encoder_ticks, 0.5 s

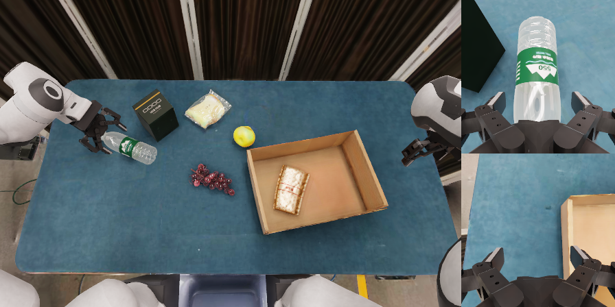R joints -37 0 2 -130 -10 122 96, 371 -552 211, -21 -4 -98, -17 99 0, 85. L joints 41 37 -22 -109 -12 118 97, 514 347 52, -25 -51 -82, -91 42 1, 85. Camera 141 -27 885, 36 -1 -93, -2 -100 1
1628,2053,2069,565,1929,3434,3138,85,2511,2467,1800,808,1910,3385,3153,85

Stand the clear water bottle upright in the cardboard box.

1628,2053,2069,565,1929,3434,3138,85,2508,2475,1798,793,1904,3410,3156,85
